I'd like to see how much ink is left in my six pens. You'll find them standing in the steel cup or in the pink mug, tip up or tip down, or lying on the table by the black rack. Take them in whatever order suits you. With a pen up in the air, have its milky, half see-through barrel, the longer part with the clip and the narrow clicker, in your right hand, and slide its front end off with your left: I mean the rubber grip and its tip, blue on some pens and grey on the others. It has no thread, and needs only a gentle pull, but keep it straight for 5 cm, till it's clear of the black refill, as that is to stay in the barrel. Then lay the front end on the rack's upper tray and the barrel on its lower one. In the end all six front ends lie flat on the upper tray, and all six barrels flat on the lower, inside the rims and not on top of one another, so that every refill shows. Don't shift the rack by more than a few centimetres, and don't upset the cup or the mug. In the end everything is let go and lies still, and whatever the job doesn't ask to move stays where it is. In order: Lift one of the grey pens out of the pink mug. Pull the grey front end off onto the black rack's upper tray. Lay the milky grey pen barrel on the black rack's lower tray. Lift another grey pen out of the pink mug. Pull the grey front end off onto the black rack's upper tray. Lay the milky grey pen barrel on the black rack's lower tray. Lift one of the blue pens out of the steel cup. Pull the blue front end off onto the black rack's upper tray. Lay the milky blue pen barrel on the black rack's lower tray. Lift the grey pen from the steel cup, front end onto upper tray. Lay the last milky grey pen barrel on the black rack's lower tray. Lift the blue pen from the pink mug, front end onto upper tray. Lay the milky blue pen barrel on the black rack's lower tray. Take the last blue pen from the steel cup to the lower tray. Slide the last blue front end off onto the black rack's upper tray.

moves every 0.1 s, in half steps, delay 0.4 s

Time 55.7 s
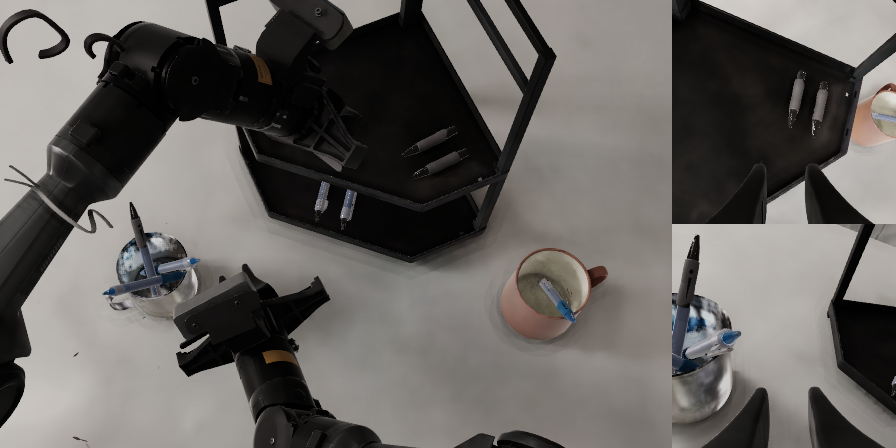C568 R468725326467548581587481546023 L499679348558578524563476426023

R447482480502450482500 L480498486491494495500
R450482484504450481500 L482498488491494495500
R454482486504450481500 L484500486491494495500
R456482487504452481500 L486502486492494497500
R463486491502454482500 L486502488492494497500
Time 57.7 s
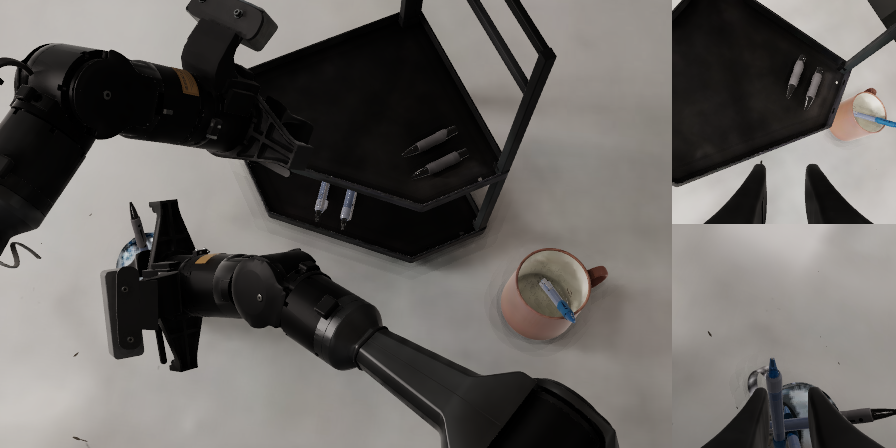C568 R444715321430567523489458590023 L488673342562575524568465436023

R499508490 L500504500
R499506492
R500502496
hold
hold
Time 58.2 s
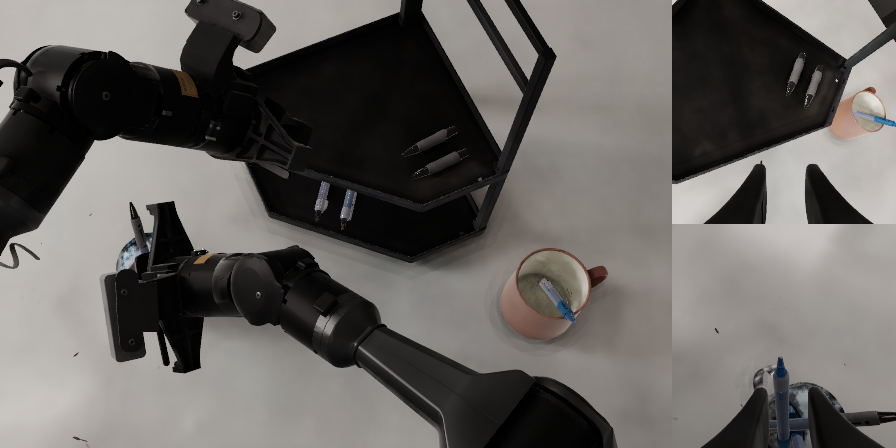C568 R444716320430568521486458590023 L488674342562575524568464437023

hold
R493514505498500500508
R487526510498500498508
R484530514498500498505
R485526512
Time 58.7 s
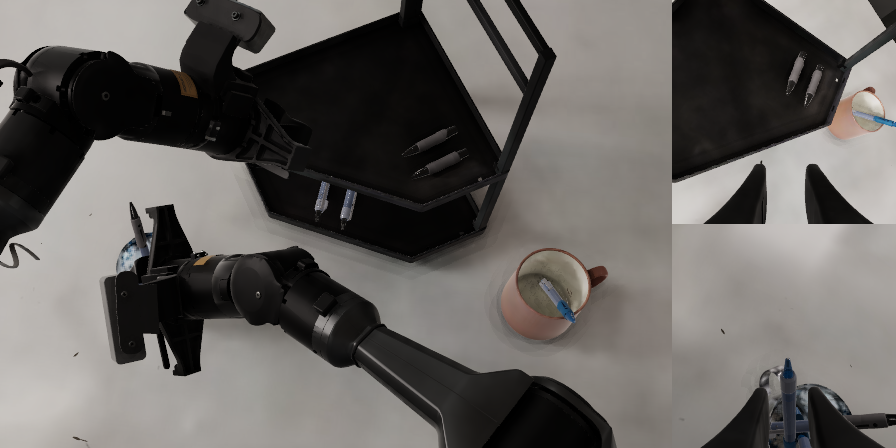C568 R444716320430569520486459590023 L488674342562575523568463437023

R487518510
R489512507
R489508507
R489508507
R487510508
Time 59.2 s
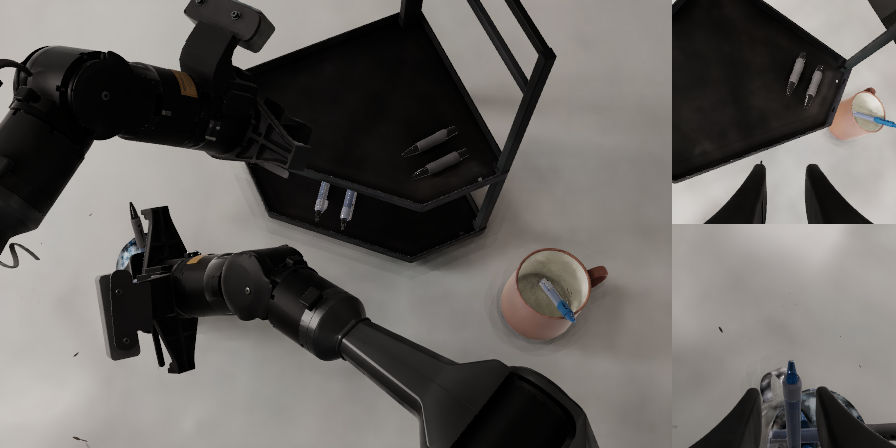C568 R442722321431570518485461591031 L488674342562575524568463437023

R487508508
R489504507
R493498507
R495494505
R497494504
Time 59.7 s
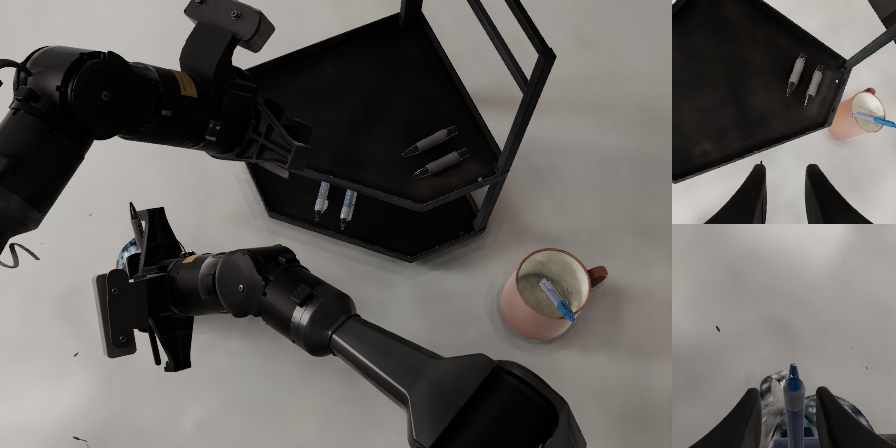C568 R440725322431570518485462591031 L488674342562575524568463437023

R497494504
R497494504
R499496504
R498496502
hold
hold
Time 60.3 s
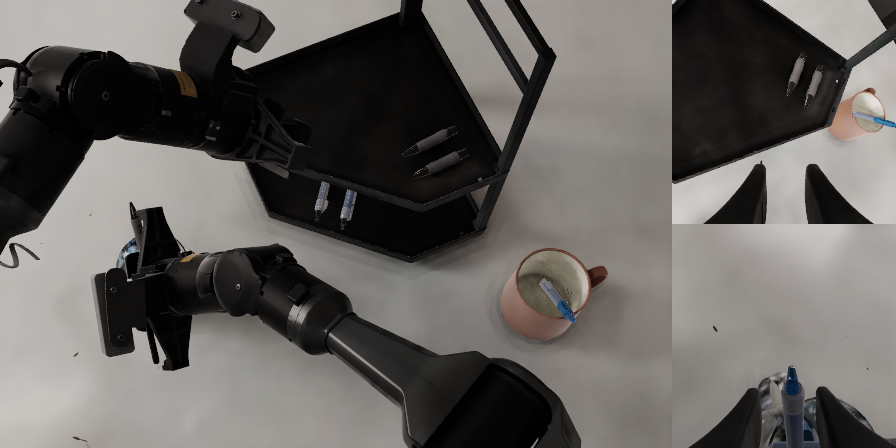C568 R440726323431570518485462591031 L488674342562575524568463437023

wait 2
R500498500500500500469 L500500500500500500514
R500498500500500500469 L500500500500500500514
R500500500500500500484 L500500500500500500506
R500500500500500500491
R500500500500500500491
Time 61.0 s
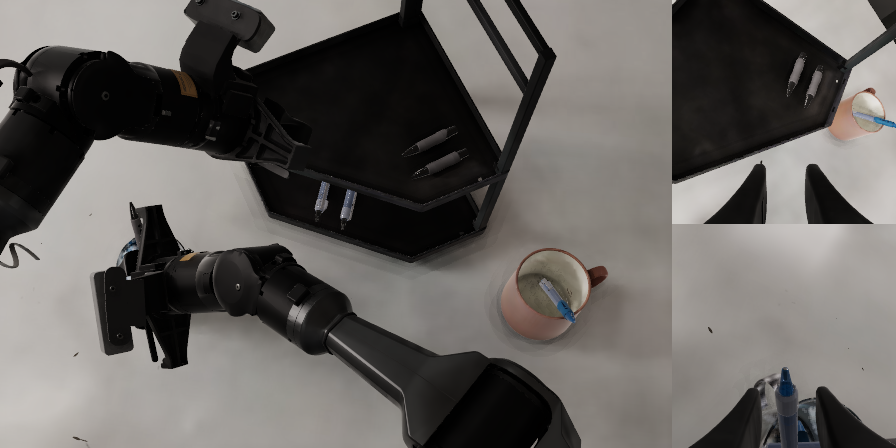C568 R439725323431570519485461591024 L488674342562575524568463437026

R500500500500500500491
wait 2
R500498498
R500496498
R495484495
R491472491
R482448482
R474428473
R481440474
R480440472
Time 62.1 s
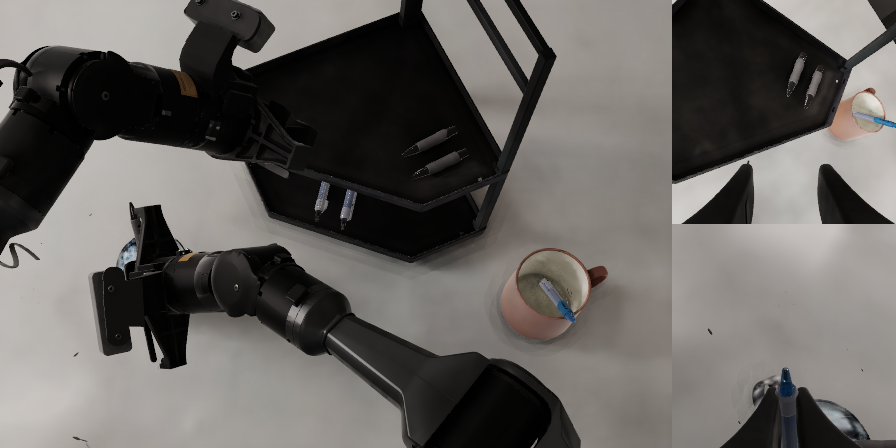C568 R439725323431570519486461591010 L488674342562575524568463437036

R478436470
R483442474
R482434470500500500491 L502504498
R482430470502500500491 L504506498498500500500
R498440480512500501491 L511518493494502501500
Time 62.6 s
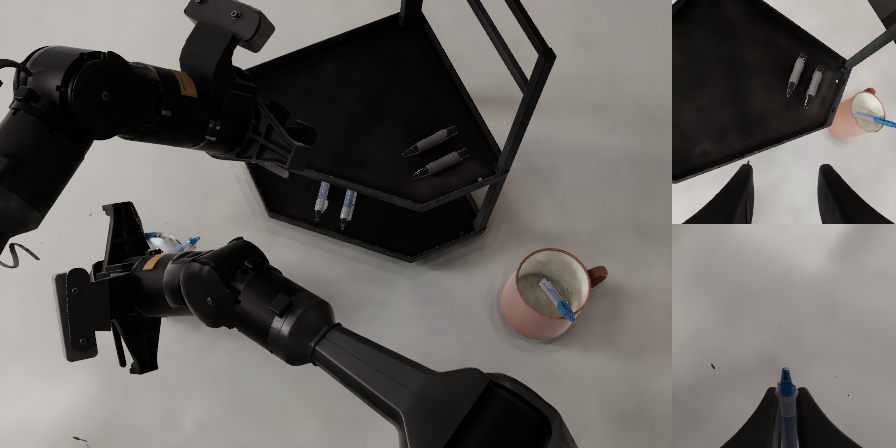C568 R433714319430569520486460590010 L488674342562575524568463437036

R515454492522502501491 L517528488490502501500
R541476507535502504491 L522540485486498502500
R557492517541504505491 L526548481482498504500
R571498521547502506491 L526548481482494504500
R581498520549502506491 L522544479482494504500
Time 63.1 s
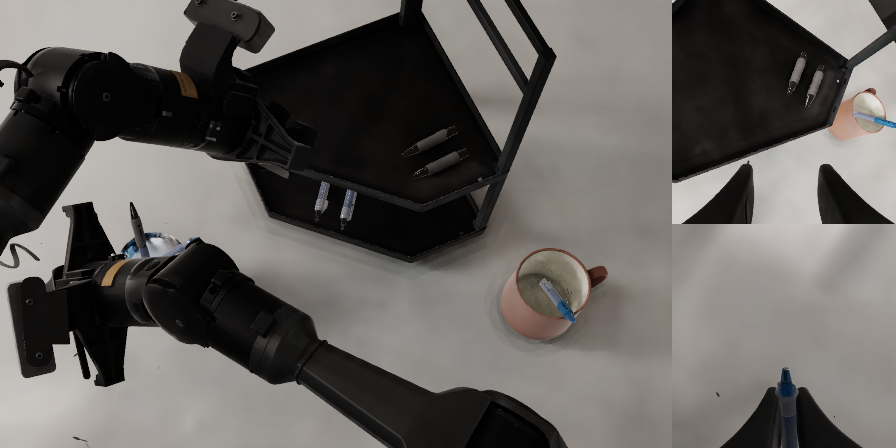C568 R429701314430568522485456588010 L488675342562575523569462438036

R557494517535502506491 L513532488488494503500
R561492517531504506491 L509530489488496503500
R572494513531506506491 L508532487489494505500
R570498512529504505491 L508530487489496505500
R574500509529504505491 L510532485489496505500
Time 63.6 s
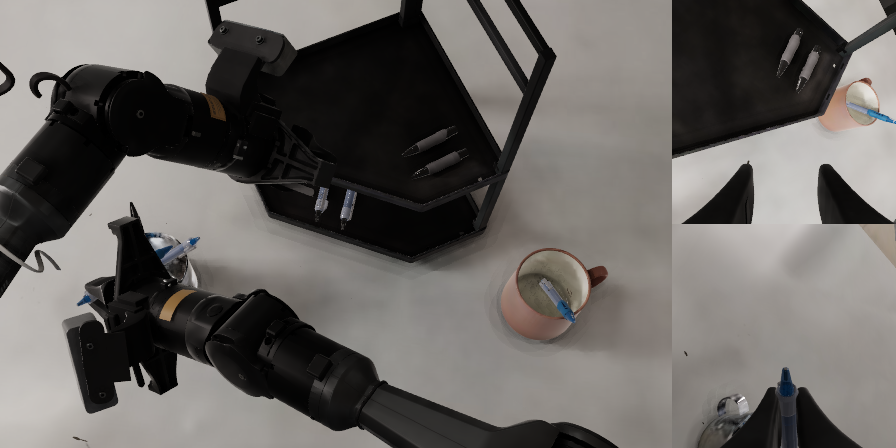C568 R441701316428558539486433573010 L493681338561577517571456445036

R579500504529504505491 L510534485487498506500
R579498500529504505491 L510534483487498508500
R582498498527504505491 L508536481487498508500
R586498495529504505491 L507538479487498508500
R574500495525504505491 L506536481489500507500
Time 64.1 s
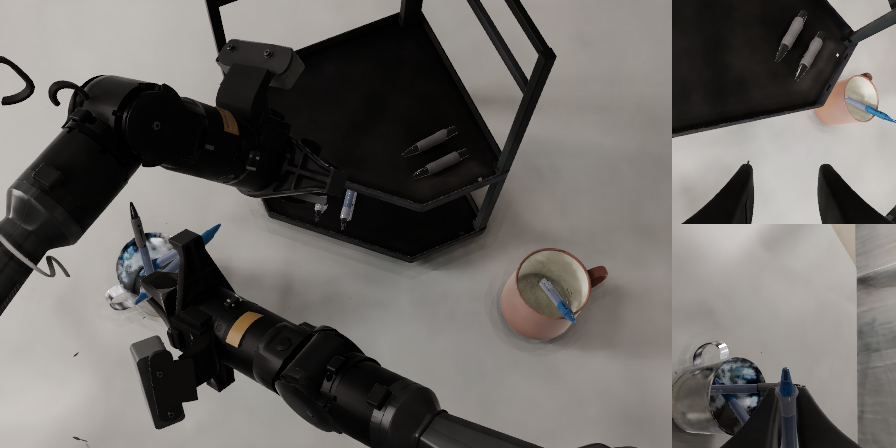C568 R455701317428547551489419558010 L494685335560578514573453451036

R569500489525502503491 L508536481487500508500
R573500487524502501491 L509538479487500508500
R573500485524502501491 L509540475487500508500
R567500484522502501491 L507540473487502508500
R557498485518502502491 L507538477487502508500
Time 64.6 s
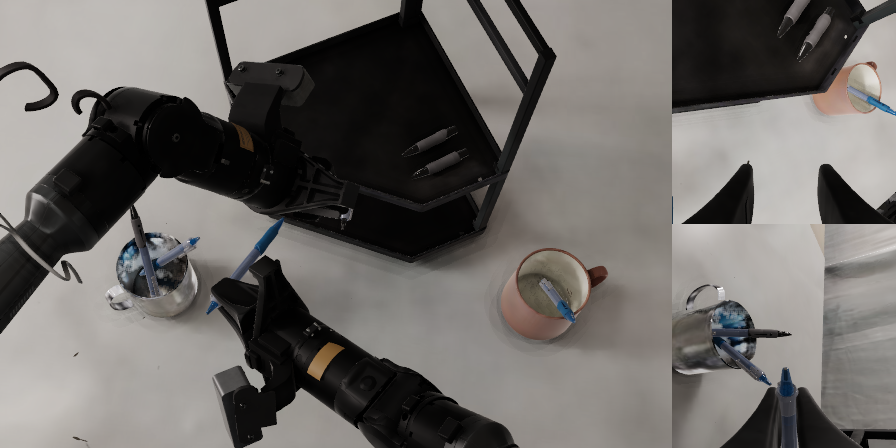C568 R471702316429536560492410544010 L496689332559581510576450457036

R551498486516502500491 L507534479489502507500
R543498487514502500491 L509536479489502507500
R539500487512502501491 L511536478489502505500
R533500490510500501491 L514542484493502505500
R527500491508500499491 L517542490495502505500
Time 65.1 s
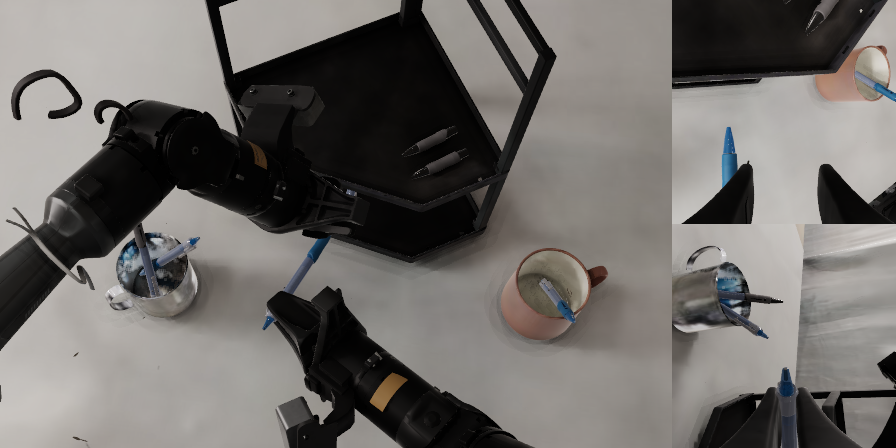C568 R484703313430527566493405531010 L497694328556583504577449462036

R519498494506500499491 L517534492
R513498494 L515528494
R512500497 L515526494
R510500497 L515526494
R510500497 L511522495
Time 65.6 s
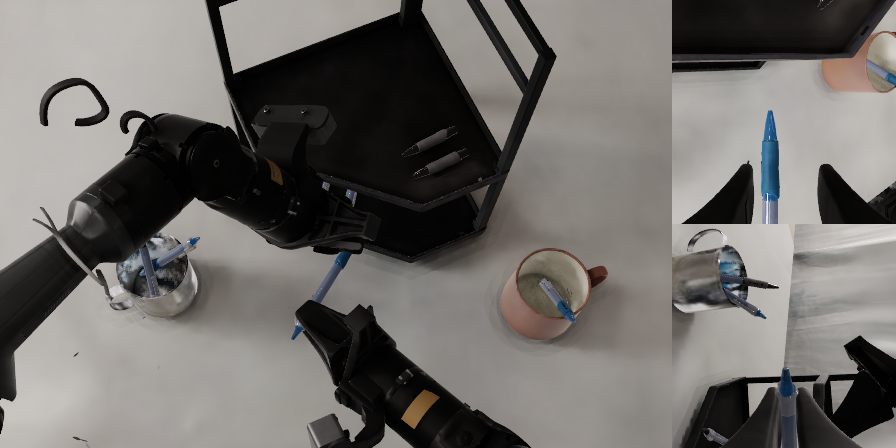C568 R490703311430523568493403525010 L499700326554584500579450465036

R508500497 L511522495
R508500499 L511522493
R508500499 L513524492
R506500499 L509520493
R504500498 L507516493
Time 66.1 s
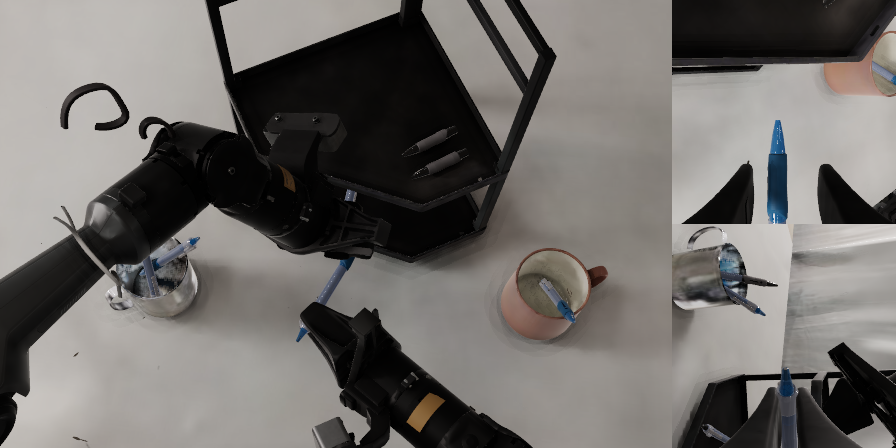C568 R491703310430522568493403524010 L502703326554584500579450465036

L505512493
L503510494
L503510494
L503510494
L503508494
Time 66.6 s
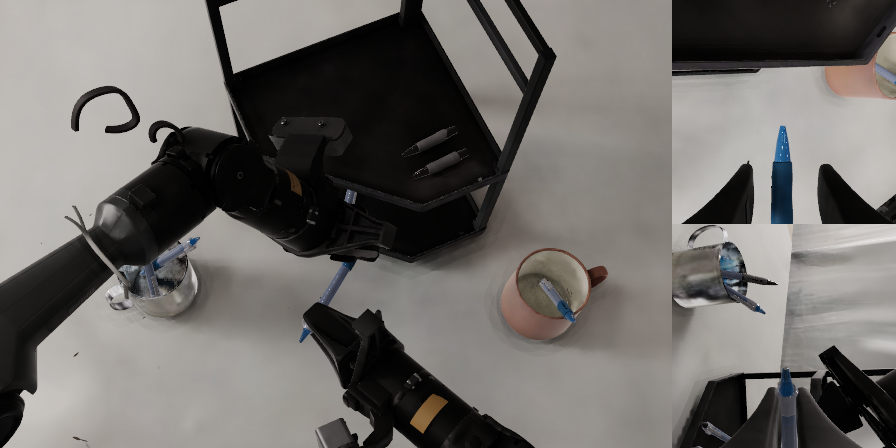C568 R492703310430522568493403523010 L503705326554584500579449465036

L501506496
L500504496
L500502498
hold
hold
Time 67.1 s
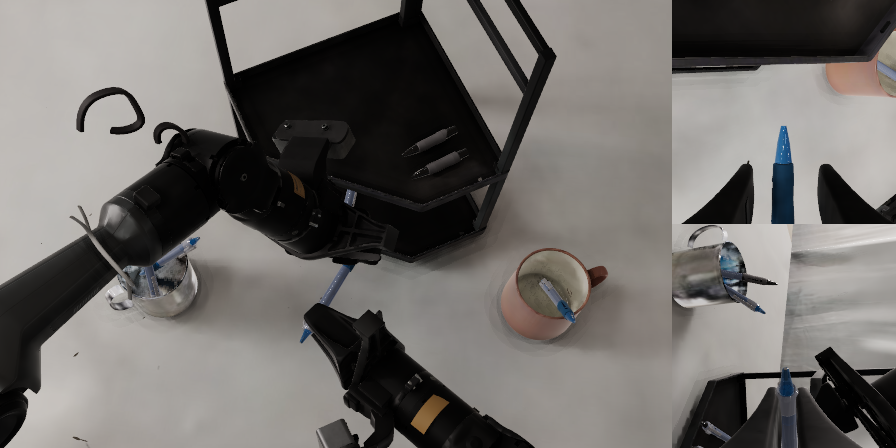C568 R492703310430522568493403523010 L503706326553584499579450465036

hold
L500500500500500500464
L500500500500500500464
L500500500500500500480
L502498500500500500490
L500498500500500500490
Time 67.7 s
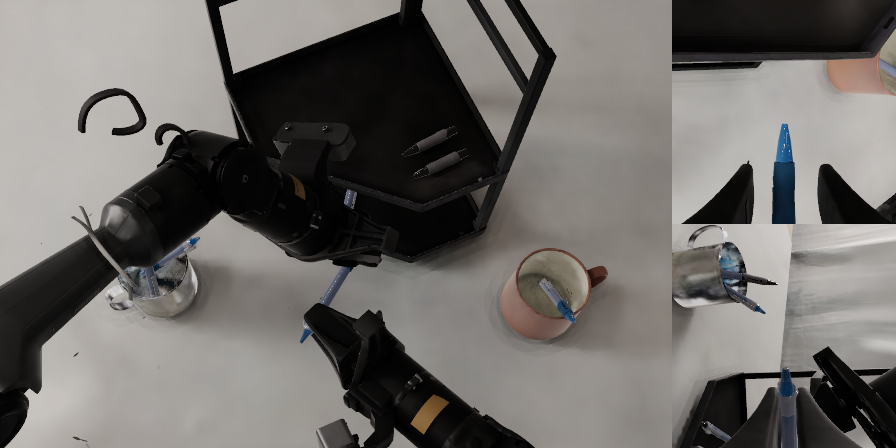C568 R492703310430522568493403523010 L503707325553585499579450465028

L500498500500500500490
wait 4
R500500500502500500527
R500500500502500500527
R500500500502500500519
hold
R500504500
R500504500
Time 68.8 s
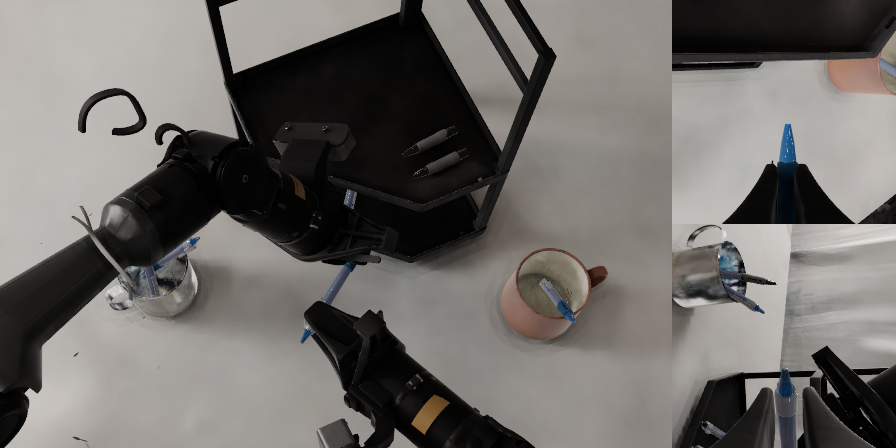C568 R492702310430521568493403523025 L503707325553585499579450465011

R500504500
R507502493
R512500486
R526494479498502502500
R535484472497504506500 L500498500
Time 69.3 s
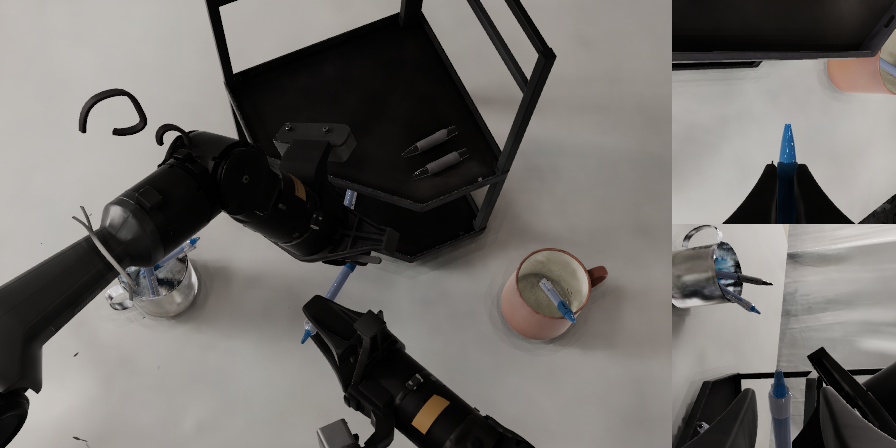C568 R492702310430520568493403522036 L503707325553585499579450465011

R536482481492512513500 L497490504500494502490
R532484494486518520500 L493484507502488504490
R527488509479526529500 L489474511505480507490
R524488515476530533500 L486464514507474509490
R523484519476532537500 L486458518509470509490
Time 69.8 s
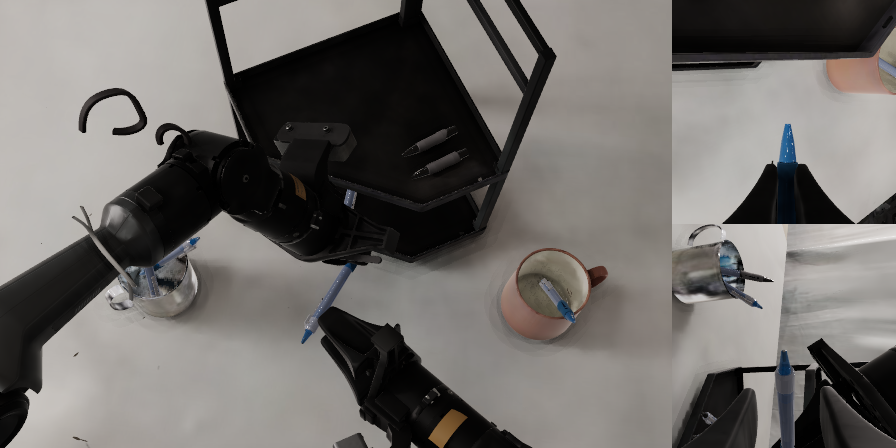C568 R496701307431519569495403522036 L503706325553585499579450465011

R521484522477532539500 L486460520509468511490
R521484522477532539500 L489464522511468511490
R517484522479532539500 L489466524513470510490
R517488520479532539500 L491466525515470508490
R515490520479532539500 L493468527517470508490
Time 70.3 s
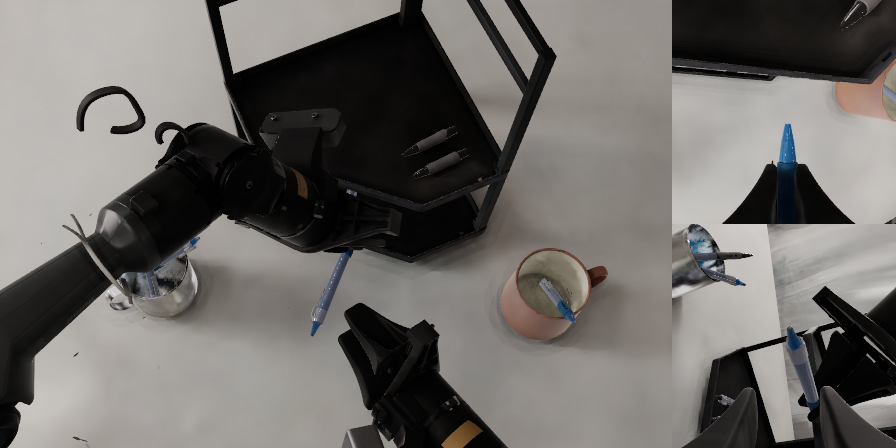C568 R501700308441518578517407534036 L502702328548587509586455477011

R515492520477532539500 L497472529519470508490
R514492518479530539500 L499474528519470508490
R514492516479530539500 L502482530521470507490
R512492517481532539500 L504490532519472508490
R512490515481532541500 L506496532519472506490
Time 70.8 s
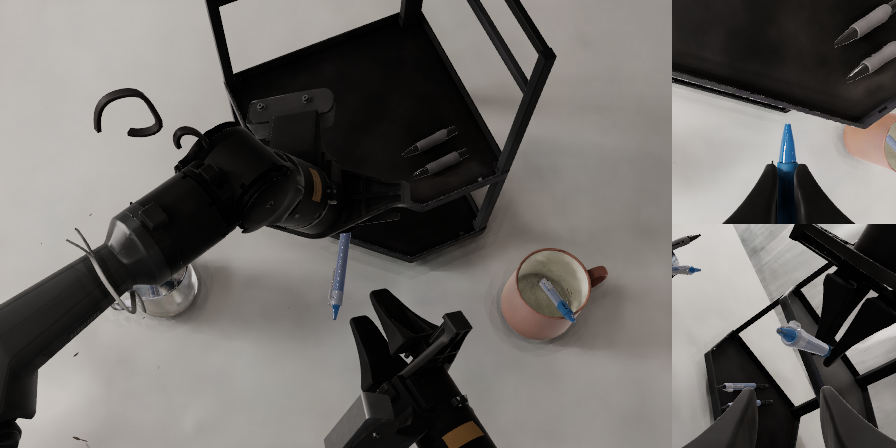C568 R505699311455518588547421540036 L501696333538589526593463493011

R512490515483532540500 L506498532519474506490
R512488515483532540500 L507500527519476506490
R510486513485532540500 L507500525519480504490
R508486515486530536500 L507502521517484504490
R506488519488528534500 L507502521514486502490
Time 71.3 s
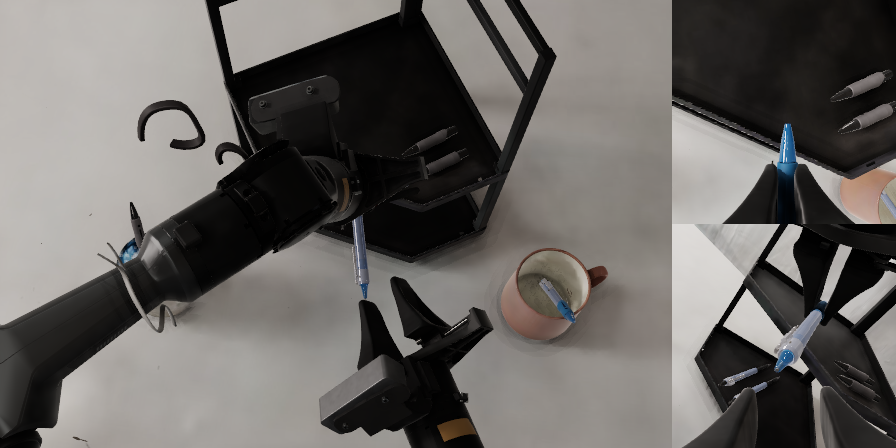C568 R508698313469520593570439537036 L502693338528586542594467506011

R501494528493520525500 L506502515510490503490
R496500531496512517500 L503500512508492501490
R495500525497506510500 L501500508506496501490
R491500523499500506500 L501498506
R487502522 L500498504
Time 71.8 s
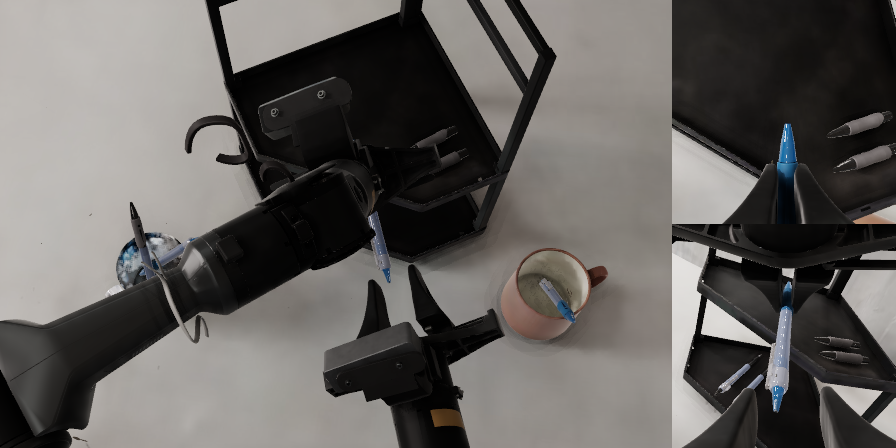C568 R510695316486524596590464523036 L504694343518581555593468516011

R485504522
R484504516
R484502516
R486502518
R486504520
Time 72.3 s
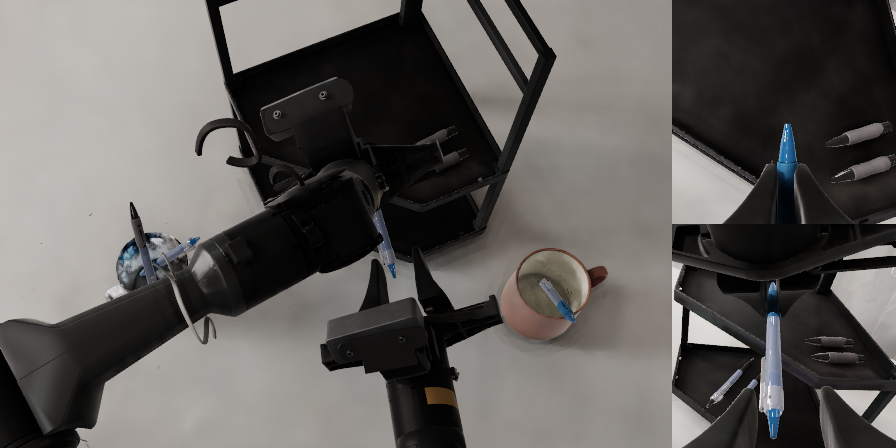C568 R511696321490524597593468518036 L504694344517580557593467519011

R486502514
R485502508
R486500504
R488500503
R488500503
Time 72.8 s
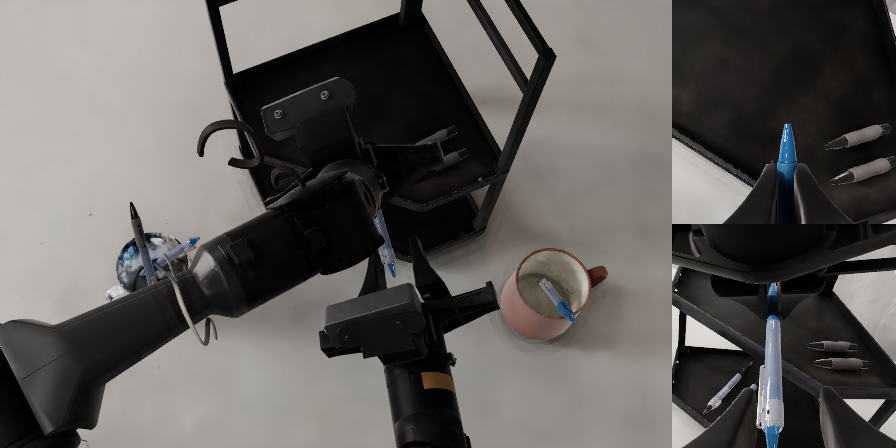C568 R510697324490524596593468518036 L504694345516580558593468518011

R488500503
R490500501
R494500501
hold
hold
hold
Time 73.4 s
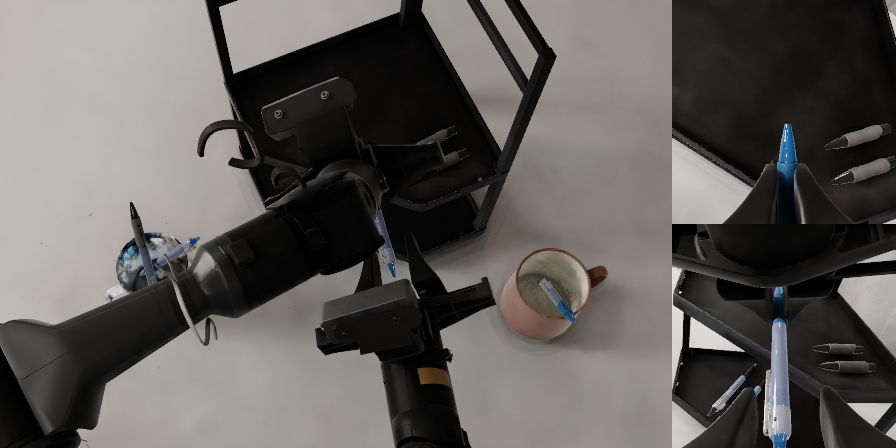C568 R509697325488525596593469519036 L504694345516580558593468518011

hold
R498494500492504499500
R496488499485508496500
R496488497481508494500
R497486494479508495500
R499490492485504496500
R499494492492500497500
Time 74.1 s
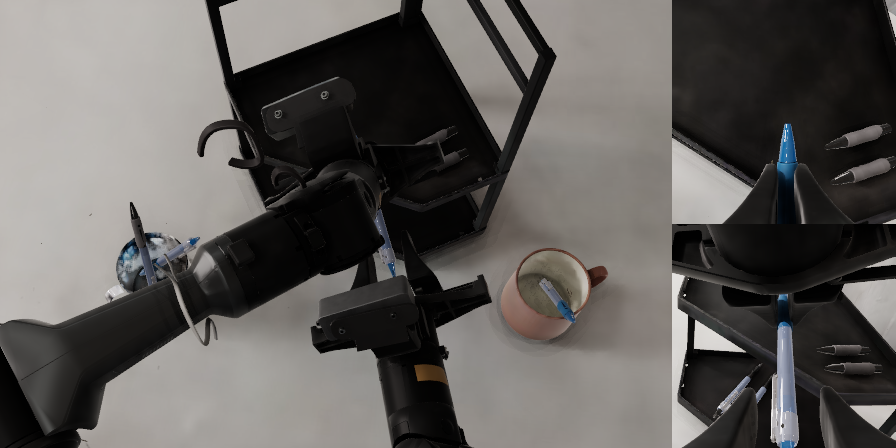C568 R508696325489527596594470519036 L504694345516580558593468518011

R499496492
R499494494
R499492494
R499492494
R500494496
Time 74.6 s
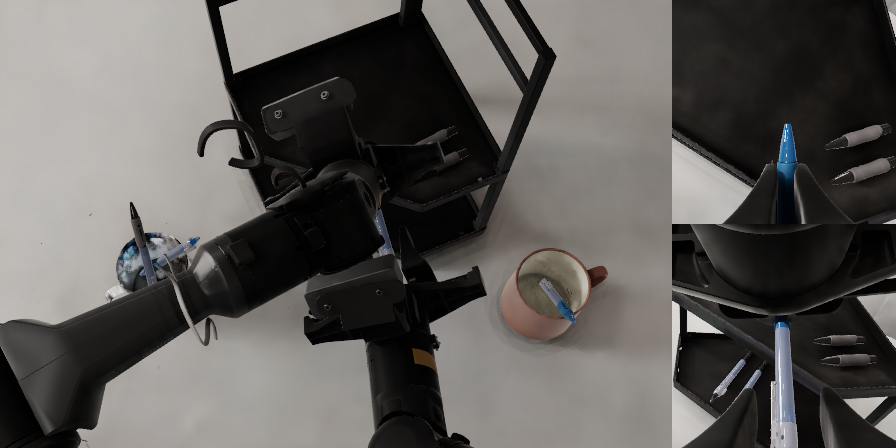C568 R508695325495536593593469518036 L504694345516580558593468518011

hold
hold
hold
hold
R500506500506498501500
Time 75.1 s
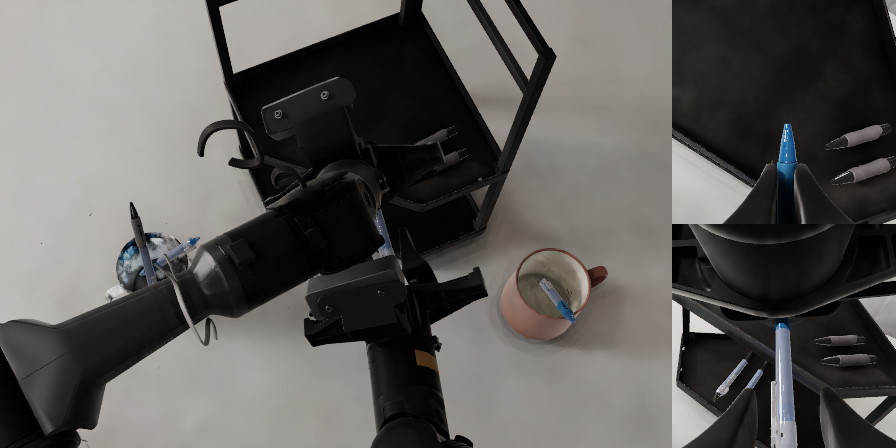C568 R508695325494537593593469518036 L504694345516580558593468518011

R502512502514496502500
R502512502514496502500
R504514501514496502500
R506516503514498500500
R508516503510500499500
R506510503508502499500
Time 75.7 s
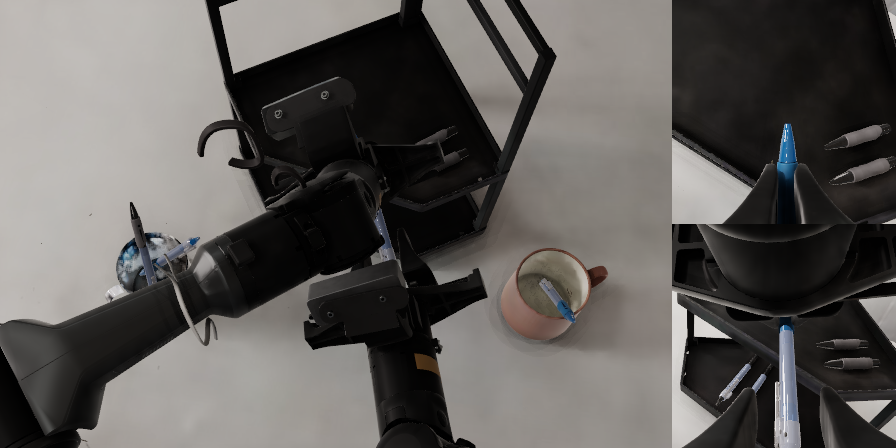C568 R507695325491533594593470520036 L505694345516580558593468518011

R506508503
R508508503
R508508501
R508508501
R506506501
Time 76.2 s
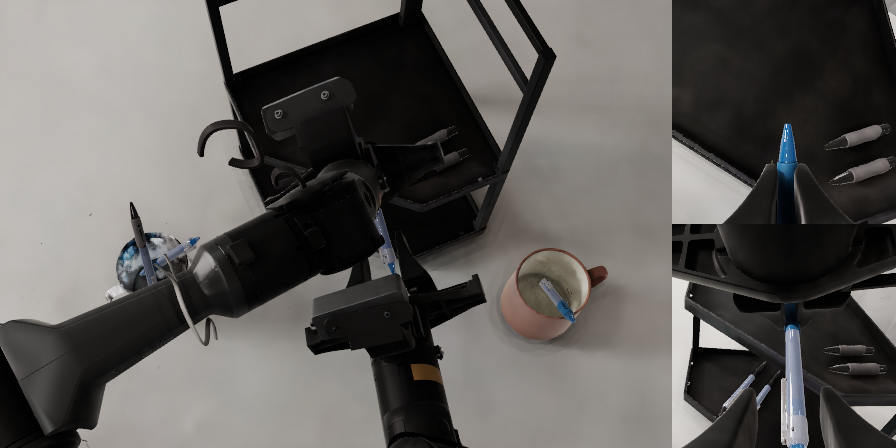C568 R507696325488527595593471520036 L505694345516580558593468518011

R504504501
hold
hold
hold
hold
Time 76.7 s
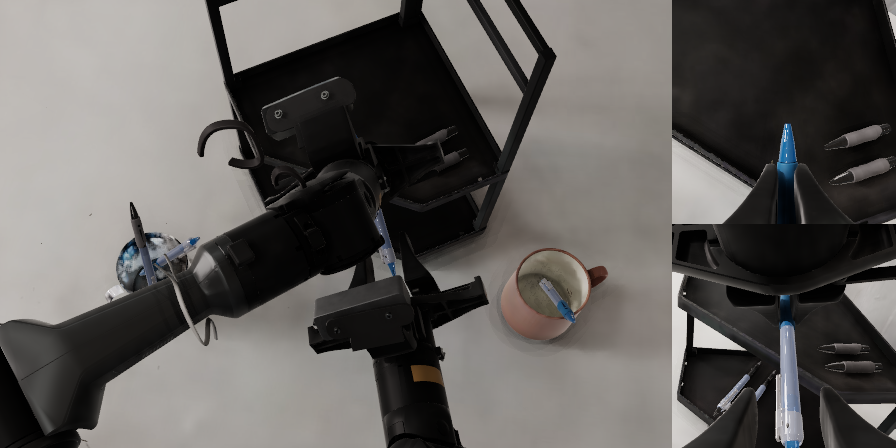C568 R508697325489526596593470519036 L505694345516580558593468518011

R502500500498500500465
R502500500498498500465
R502500500498498498480
R500500500498498500491
R500500500498498500491 L498500502
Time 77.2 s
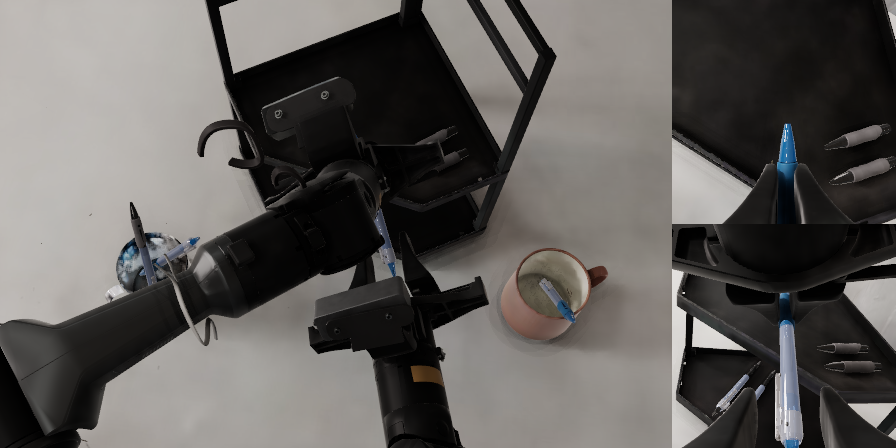C568 R508697325489526596593469519029 L505694345516580558593468518011

R500500500498498500491 L499498504
L494496519
L492494531
L486488552
R498498498 L479482573
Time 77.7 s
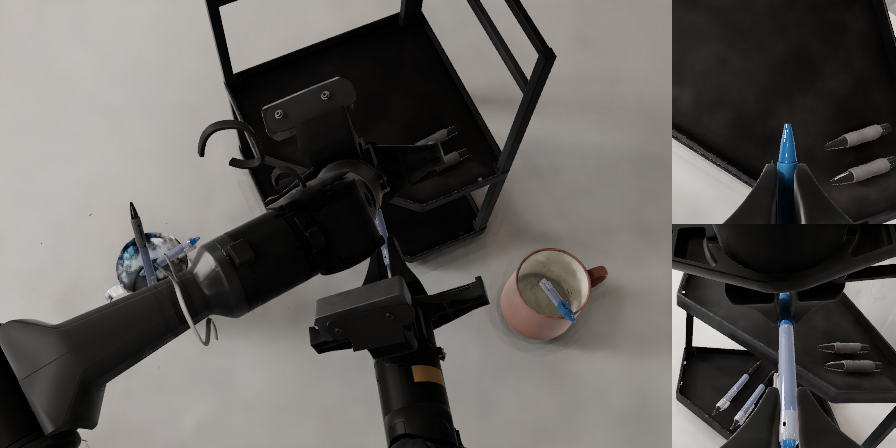C568 R508697325489526596593470519011 L505694345516580558593468518011

R491500495 L470478586
R487502492500498504491 L469476589
R463510480495496511491 L478482567500504504490
R442520471492496519491 L487492544501508506490
R442522471491498521491 L491498525499508508490
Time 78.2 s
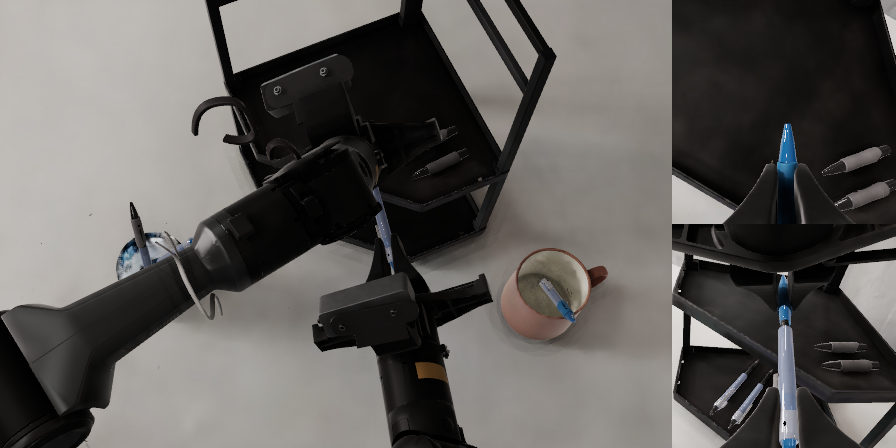C568 R509697325489527596593470519011 L504694352517580558593468517011

R444534475489504524491 L495502511497510510490
R449544476487510524491 L498504502497512510490
R449552478487512526491 L498504500498514512490
R471562497489520524491 L500504500499516512490
R492570517493528521491 L500506498499516512490
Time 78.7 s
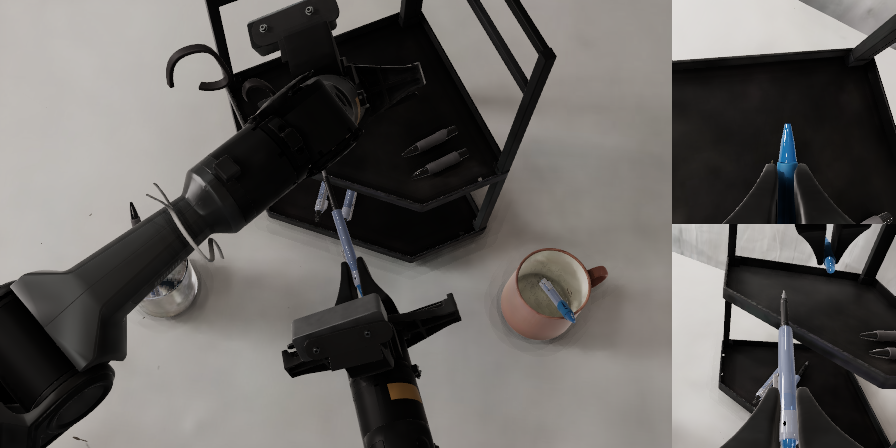C568 R500700320482530594594478525011 L501691364517579559594470513011

R503568528494532517491 L500504498499516512490
R519562542496534515491 L502506498499516512490
R531556555498536512491 L504506498499516512490
R540554562499538510491 L504504498499516512490
R530534545503528508491 L504502498499512508490
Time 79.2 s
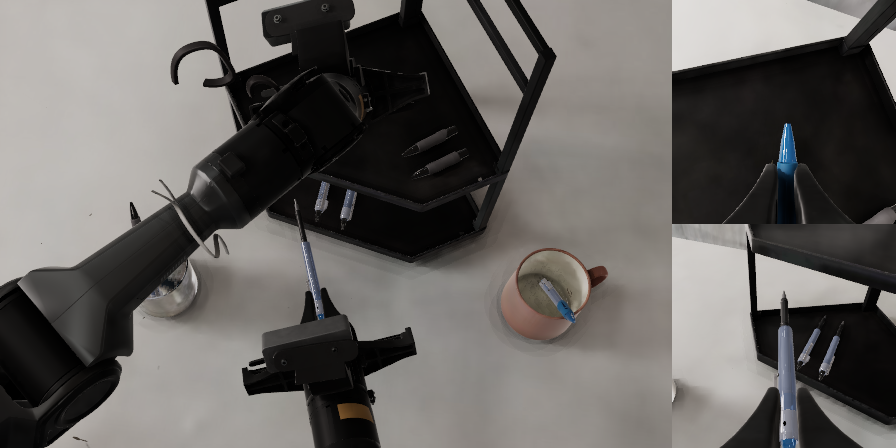C568 R491714317485538591598493519011 L501692364517580558597477503011

R530532547503530510491 L503502496499512508490
R533534556503532512491 L503502496499514510490
R536536562503534512491 L503502496499516510490
R535536568503534512491 L505504495499520512490
R531534575504532514491 L507506493500522514490
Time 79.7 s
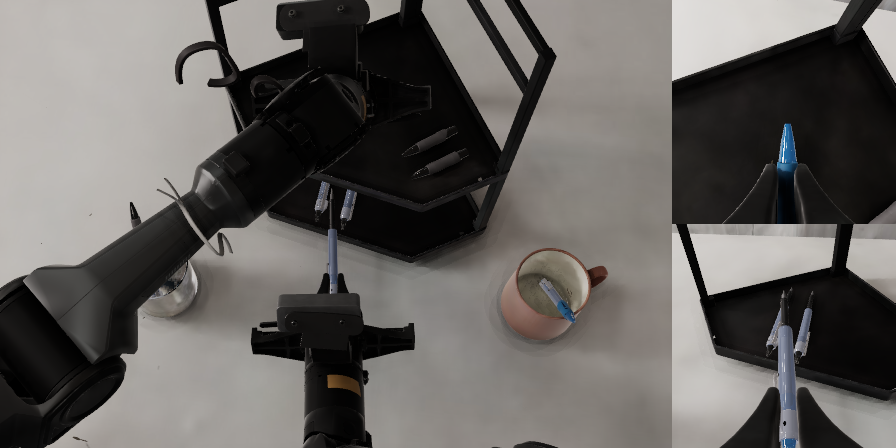C568 R496726326501541591600499500011 L502694364516581557599485493011

R525522555503524510491 L505504495499516510490
R522516550503516506491 L507504495499518510490
R518512548502510504491 L509504495499518510490
R513510541502506504491 L507502495499516508490
R511510539 L508512497499510506490
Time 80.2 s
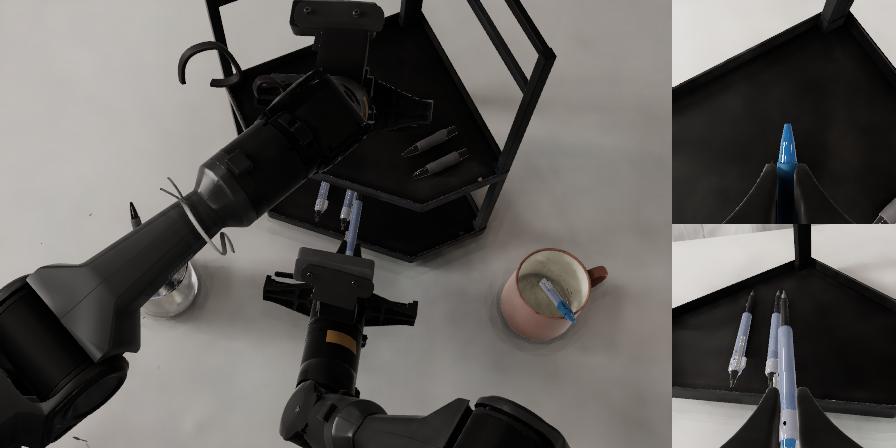C568 R500733338514542590598505482011 L502695364516581556598492482011

R509510537 L508518499499508504490
R506510533 L508518501498506502490
R506510530 L506520503
R505510524 L504522503
R505510522 L504522503
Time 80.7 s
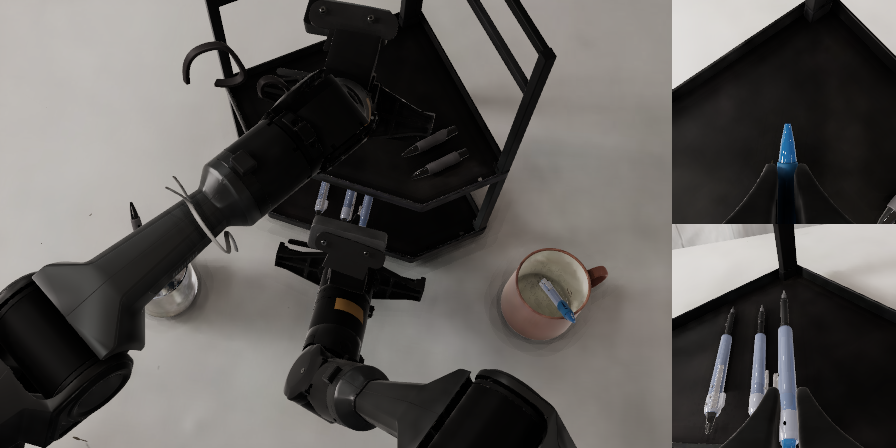C568 R504735346519541589597508476011 L503696364516582554596499472011

R504508518 L502518504
R504510518 L502518502
R502512516 L500518502
R502512516 L500520502
R501510512 L500514502
